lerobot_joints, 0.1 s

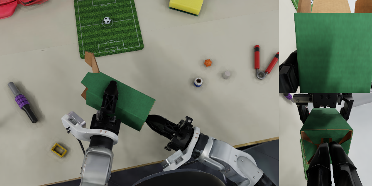R joints 0 -37 17 -29 -44 -22 1, 238 -23 124, 62 78 11, 11 -22 97, 5. L joints -12 19 -24 -40 -89 -11 44, 310 56 131, 94 -29 -18, 12 -22 97, 64. Camera 103 28 672, 34 -7 -94, -20 -98 0
{"right_j1.pos": -0.4, "right_j2.pos": -36.9, "right_j3.pos": 17.0, "right_j4.pos": -28.6, "right_j5.pos": -44.0, "right_j6.pos": -22.4, "right_j7.pos": 1.4, "right_grip.pos": 6, "left_j1.pos": -11.9, "left_j2.pos": 19.0, "left_j3.pos": -24.2, "left_j4.pos": -40.3, "left_j5.pos": -89.4, "left_j6.pos": -11.1, "left_j7.pos": 44.5, "left_grip.pos": 78}

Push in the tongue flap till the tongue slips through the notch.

{"right_j1.pos": -2.9, "right_j2.pos": -35.0, "right_j3.pos": 18.7, "right_j4.pos": -28.2, "right_j5.pos": -45.1, "right_j6.pos": -20.7, "right_j7.pos": 3.1, "right_grip.pos": 6, "left_j1.pos": -12.0, "left_j2.pos": 19.1, "left_j3.pos": -23.9, "left_j4.pos": -40.3, "left_j5.pos": -89.3, "left_j6.pos": -11.7, "left_j7.pos": 44.4, "left_grip.pos": 29}
